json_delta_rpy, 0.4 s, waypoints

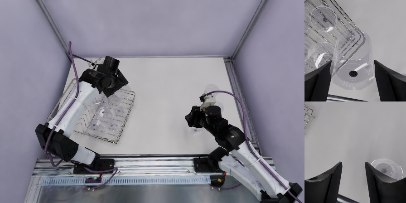R 198 -181 179, 77 36 -53, 23 -93 -30, 43. L 328 172 246, 60 3 -80, 47 -82 32, 68. Camera -177 5 960, 51 0 -86, -1 -100 -1

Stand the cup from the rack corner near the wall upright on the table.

{"right": {"position": {"x": 83.4, "y": 55.5, "z": 98.7}, "rotation": {"roll": 29.0, "pitch": 1.5, "yaw": -6.4}, "grip": 0.49}, "left": {"position": {"x": 52.2, "y": -104.3, "z": 100.8}, "rotation": {"roll": -31.7, "pitch": -16.5, "yaw": -5.7}, "grip": 0.30}}
